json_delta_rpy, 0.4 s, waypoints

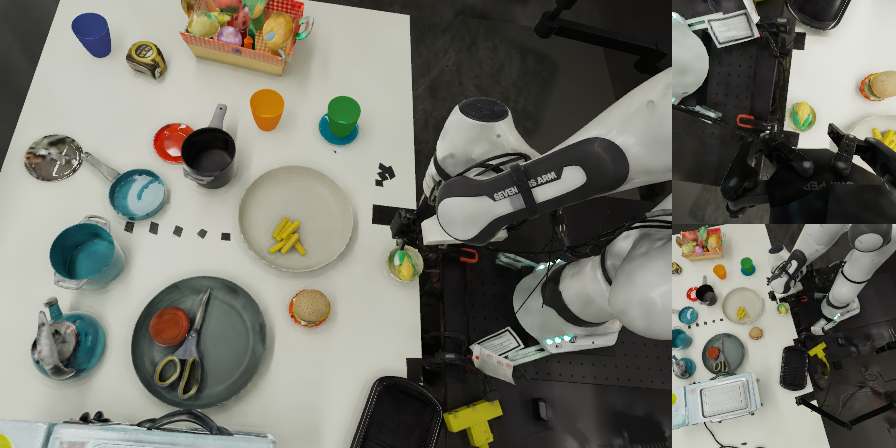R 268 -90 126, -5 26 -96, 99 15 -2, 87. Camera 548 233 963, -11 -38 -92, -99 -6 15

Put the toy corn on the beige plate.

{"arm": {"position": {"x": 11.8, "y": -2.6, "z": -1.1}, "rotation": {"roll": -0.6, "pitch": -0.9, "yaw": 0.1}}}
